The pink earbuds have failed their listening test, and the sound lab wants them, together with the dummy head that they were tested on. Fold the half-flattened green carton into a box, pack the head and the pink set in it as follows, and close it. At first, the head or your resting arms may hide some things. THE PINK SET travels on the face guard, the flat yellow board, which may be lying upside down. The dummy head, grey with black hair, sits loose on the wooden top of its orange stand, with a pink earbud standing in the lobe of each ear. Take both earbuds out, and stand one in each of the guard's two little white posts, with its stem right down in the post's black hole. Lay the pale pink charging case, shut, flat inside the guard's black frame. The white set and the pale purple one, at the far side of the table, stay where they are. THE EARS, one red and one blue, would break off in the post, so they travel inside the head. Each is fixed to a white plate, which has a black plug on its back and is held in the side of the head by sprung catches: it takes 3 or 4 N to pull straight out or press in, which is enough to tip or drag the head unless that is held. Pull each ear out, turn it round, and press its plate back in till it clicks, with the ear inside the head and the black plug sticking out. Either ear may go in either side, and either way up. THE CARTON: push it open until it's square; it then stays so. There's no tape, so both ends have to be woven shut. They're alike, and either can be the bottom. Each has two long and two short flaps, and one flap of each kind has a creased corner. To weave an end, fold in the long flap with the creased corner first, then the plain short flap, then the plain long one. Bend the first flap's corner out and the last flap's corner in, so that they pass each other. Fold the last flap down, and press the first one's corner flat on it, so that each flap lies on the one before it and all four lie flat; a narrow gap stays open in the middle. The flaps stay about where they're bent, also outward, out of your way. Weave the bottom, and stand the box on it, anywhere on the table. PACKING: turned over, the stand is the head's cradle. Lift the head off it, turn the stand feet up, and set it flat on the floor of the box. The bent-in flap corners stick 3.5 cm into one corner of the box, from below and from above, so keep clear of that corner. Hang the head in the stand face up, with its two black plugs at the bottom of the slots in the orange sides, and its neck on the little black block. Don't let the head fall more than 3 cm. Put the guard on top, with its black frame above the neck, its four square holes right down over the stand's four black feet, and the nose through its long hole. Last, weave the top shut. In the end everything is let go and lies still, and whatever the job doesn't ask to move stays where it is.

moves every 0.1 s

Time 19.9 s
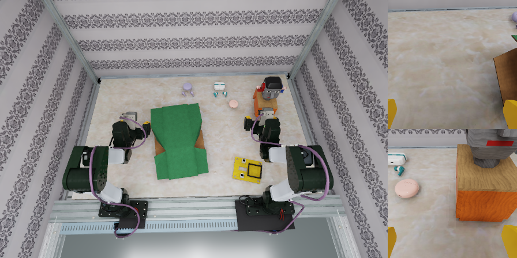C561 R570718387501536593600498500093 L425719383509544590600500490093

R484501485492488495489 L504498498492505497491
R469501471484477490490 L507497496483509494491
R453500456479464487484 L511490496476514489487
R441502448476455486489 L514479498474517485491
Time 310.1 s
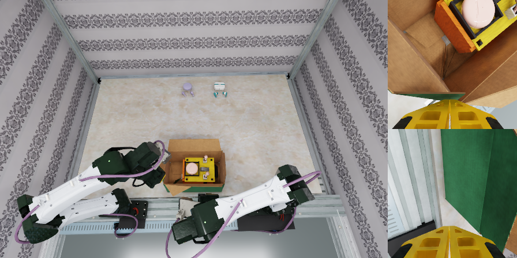C561 R508702285502588547501453588000 L465697310539591514575477438000

L513509514501498497500
L511509511
L508509507
L506511505
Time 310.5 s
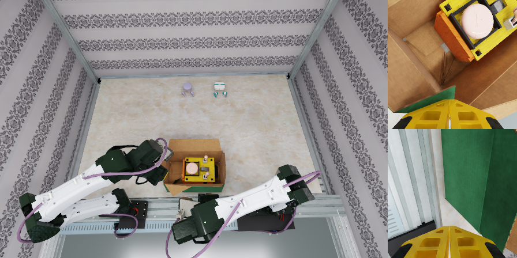C561 R508702285502588547501453588000 L467697312541590515575476439000

L496500499
L487488493
L476479498502503501500
L468471504505506500500
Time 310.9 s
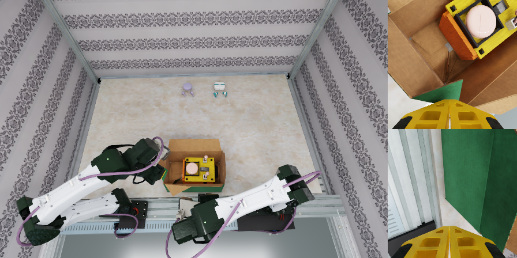C561 R508702285502588547501453588000 L463694314540590518577478440000

L463472517511511500500
L462478521514517502500
L463482523519522504500
L468480524522526504500
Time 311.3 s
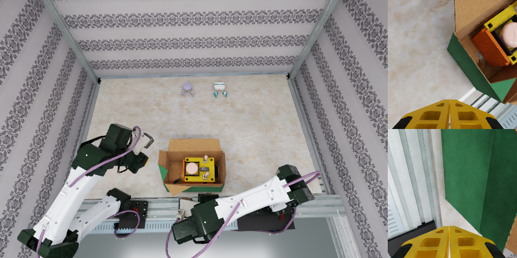C561 R508702285502588547501453588000 L450687324538588530577488438000

L484484512517525502500
L500488501511522500500
L511493492505519499500
L510495492502512497500
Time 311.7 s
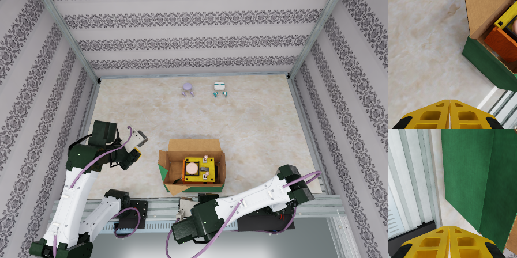C561 R508702285502588547501453588000 L444684328539585536567501426000

L509495493500508497500
L508496494499506496500
L506496495499504497500
L504497497500502498500
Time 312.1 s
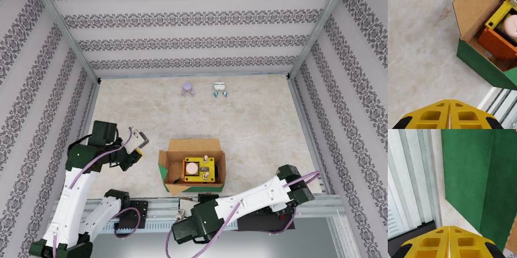C561 R508702285502588547501453588000 L445683327543584534562500422000

L502498498
hold
hold
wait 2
R500501500512487501500
